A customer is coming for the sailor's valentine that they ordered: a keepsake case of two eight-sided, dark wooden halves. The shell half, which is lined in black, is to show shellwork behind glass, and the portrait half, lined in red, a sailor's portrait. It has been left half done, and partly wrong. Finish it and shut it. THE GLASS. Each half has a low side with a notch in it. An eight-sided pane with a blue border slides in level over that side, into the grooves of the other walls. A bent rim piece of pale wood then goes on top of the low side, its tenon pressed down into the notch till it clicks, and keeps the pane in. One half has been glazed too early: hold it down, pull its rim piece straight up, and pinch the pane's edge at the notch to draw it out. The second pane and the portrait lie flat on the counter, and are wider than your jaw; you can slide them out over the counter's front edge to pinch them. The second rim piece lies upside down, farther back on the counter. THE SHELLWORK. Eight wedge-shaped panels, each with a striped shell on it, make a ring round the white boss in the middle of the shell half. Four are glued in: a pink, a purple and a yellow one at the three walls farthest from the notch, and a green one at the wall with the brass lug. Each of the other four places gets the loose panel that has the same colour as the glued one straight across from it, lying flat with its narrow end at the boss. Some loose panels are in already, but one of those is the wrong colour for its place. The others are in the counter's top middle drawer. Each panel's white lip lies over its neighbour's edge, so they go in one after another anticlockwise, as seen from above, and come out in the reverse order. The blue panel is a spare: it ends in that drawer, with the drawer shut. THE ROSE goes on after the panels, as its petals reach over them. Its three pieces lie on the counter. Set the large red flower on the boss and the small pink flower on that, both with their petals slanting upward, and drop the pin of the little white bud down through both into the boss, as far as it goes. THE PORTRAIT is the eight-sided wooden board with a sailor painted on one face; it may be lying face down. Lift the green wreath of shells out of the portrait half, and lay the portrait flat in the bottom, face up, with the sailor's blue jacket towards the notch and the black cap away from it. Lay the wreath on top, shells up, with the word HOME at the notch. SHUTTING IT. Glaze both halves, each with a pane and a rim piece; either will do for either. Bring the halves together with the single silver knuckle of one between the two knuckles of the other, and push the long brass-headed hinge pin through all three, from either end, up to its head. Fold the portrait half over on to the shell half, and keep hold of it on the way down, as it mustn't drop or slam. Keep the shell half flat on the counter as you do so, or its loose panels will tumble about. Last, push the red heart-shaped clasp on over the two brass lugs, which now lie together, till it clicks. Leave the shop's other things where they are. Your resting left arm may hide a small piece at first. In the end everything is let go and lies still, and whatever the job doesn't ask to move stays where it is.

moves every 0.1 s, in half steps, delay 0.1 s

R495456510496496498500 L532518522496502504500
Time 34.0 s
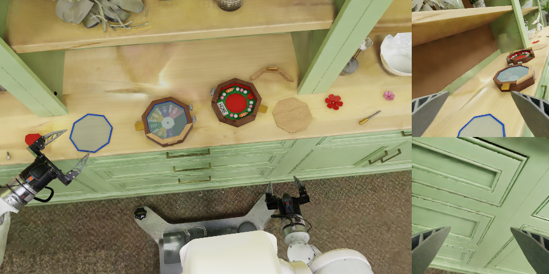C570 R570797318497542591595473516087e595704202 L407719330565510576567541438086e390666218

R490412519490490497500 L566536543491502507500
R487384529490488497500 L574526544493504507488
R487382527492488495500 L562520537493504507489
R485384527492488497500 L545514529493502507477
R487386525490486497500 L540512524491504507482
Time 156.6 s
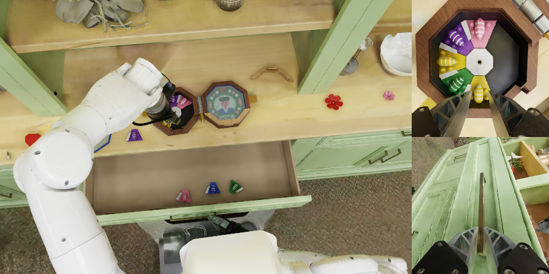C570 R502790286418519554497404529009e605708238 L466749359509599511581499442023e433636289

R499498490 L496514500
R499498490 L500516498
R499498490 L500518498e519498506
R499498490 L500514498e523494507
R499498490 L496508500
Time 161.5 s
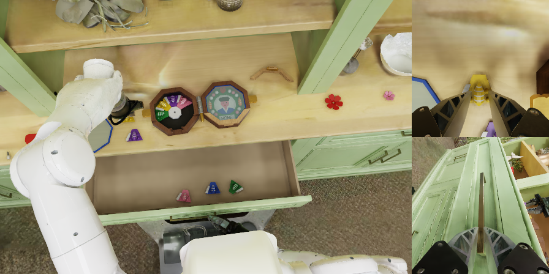C570 R502790286418519554497404529009e605708238 L432754364499599513600500510023e433635288

R499498490 L502432498
R499498490 L518434482500502500500
R499498490 L533456457498504500500
R499498490 L535474452
R499498490 L535480452496504500500
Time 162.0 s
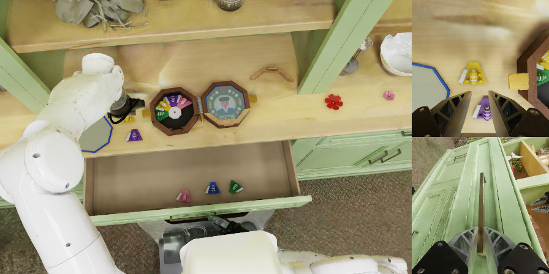C570 R502790286418519554497404529009e605708238 L436742359498599513600501508023e432625284

R499498490 L540486446496506500500
R499498490 L547488441496506500500e485468474
R499498490 L528492463e484486482
R499498490 L532496463498504498505
R499498490 L537500452496504498505
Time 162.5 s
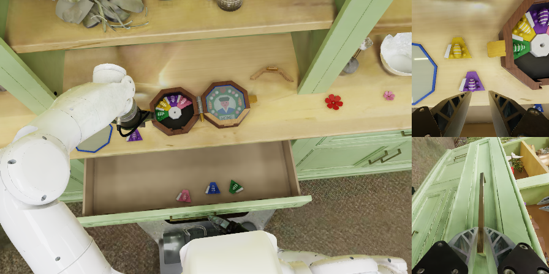C570 R502790286418519554497404529009e605708238 L444739348498599510600501504024e430618279

R499498490 L549500439494506497500
R499498490 L530498463
R499498490 L530498461498504500500
R499498490 L537500452498504502500
R499498490 L547500437494506499500e489490487
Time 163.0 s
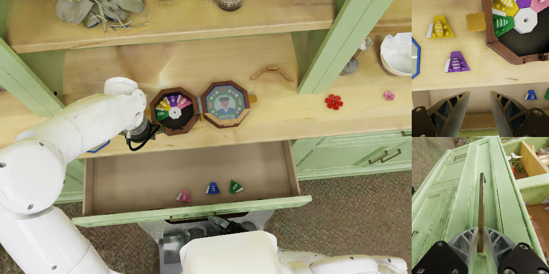C570 R502790286418519554497404529009e605708238 L453739336499600508600500501027e430613276

R499498490 L530498461496506500500e483500490
R499498490 L532500463
R499498490 L542502450498504500500
R499498490 L549502435494508499500
R499498490 L528500463496506500500e492502495
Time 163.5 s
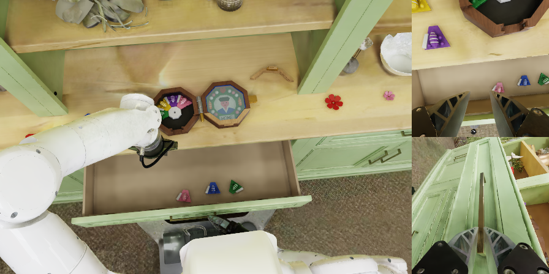C570 R502790286418519554497404529009e605708238 L462739324500600505600500497027e429611274

R499498490 L526510465e488510501
R499498490 L537522452496504500500
R499498490 L545526441494506499500
R499498490 L538536450496506500500e496524518
R499498490 L533548451496506500500e491540525
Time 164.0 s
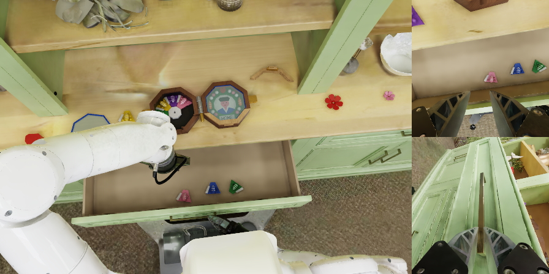C570 R502790286418519554497404529009e605708238 L471743314500600503600501493027e430612275

R499498490 L534552449494504499500
R499498490 L527558457494504499500
R499498490 L522564462e495558532
R499498490 L518566466e489568529
R499498490 L515568471
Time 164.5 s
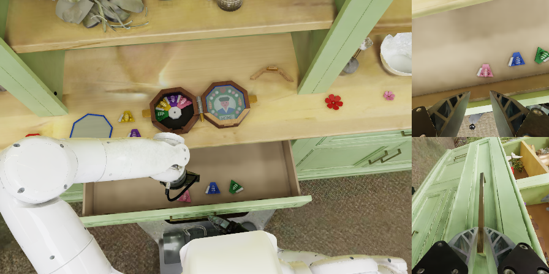C570 R502790286418519554497404529009e605708238 L477757305499600501599501490027e430623282

R499498490 L508572479496502500500
R499498490 L504574482e498572522
R499498490 L502576484e490578517
R499498490 L504572486
R499498490 L501560490
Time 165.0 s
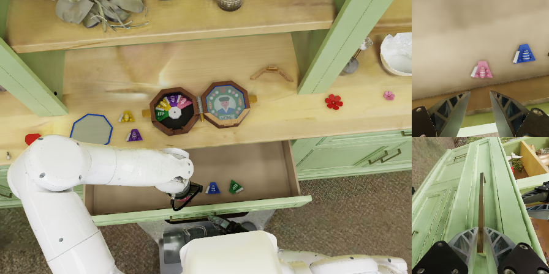C570 R502790286418519554497404529009e605708238 L479775301500600500599500489027e429639288

R499498490 L501542492
R499498490 L499536492e496536502
R499498490 L500532496e492536499
R499498490 L501528494
R499498490 L500522496
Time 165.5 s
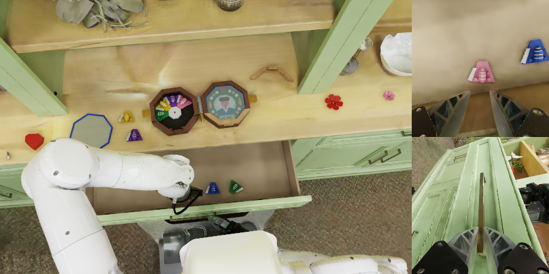C570 R502790286418519554497404529009e605708238 L479785300500600499599500489027e429649289

R499498490 L500518496
R499498490 L500516496
R499498490 L500516496
R499498490 L500516496
R499498490 L500516496
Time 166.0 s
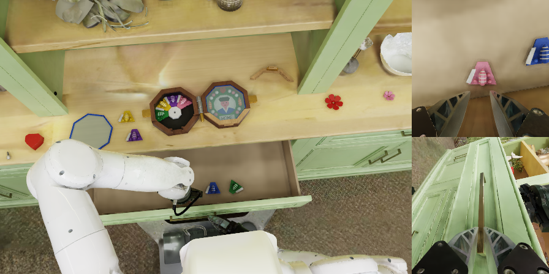C570 R502790286418519554497404529009e605708238 L479789300500600499599500489027e430652290

R499498490 L500510498
R499498490 L500506498
R499498490
R499498490
R499498490
R499498490
R499498490
R499498490
R499498490 L505508509508500499500
R499498490 L506516517512500497500
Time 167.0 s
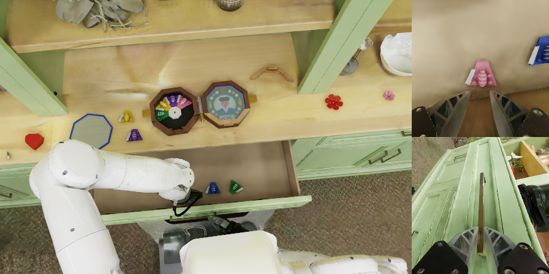C570 R502790286418519554497404529009e605708238 L479791301500600501599500489027e431654290

R499498490 L507518509510502497500
R499498490 L504510504
R499498490 L502510500
R499498490 L502514500
R499498490 L502516502502500500500
